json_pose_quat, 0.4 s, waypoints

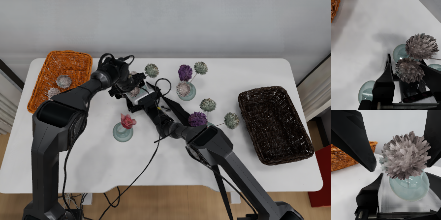R 505 125 34, 80 57 -15, 58 -81 0, 99. L 474 139 89, 23 -9 -97, 47 -86 19, 69. Camera 3 5 907, 43 0 -90, 2 -100 1
{"right": {"position": [0.505, 0.125, 0.034], "rotation": [0.199, -0.721, -0.232, -0.622], "gripper": 0.099}, "left": {"position": [0.474, 0.139, 0.089], "rotation": [0.074, 0.960, 0.252, 0.101], "gripper": 0.069}}

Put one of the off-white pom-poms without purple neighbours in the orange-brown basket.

{"left": {"position": [0.478, 0.138, 0.093], "rotation": [0.073, 0.959, 0.250, 0.110], "gripper": 0.070}}
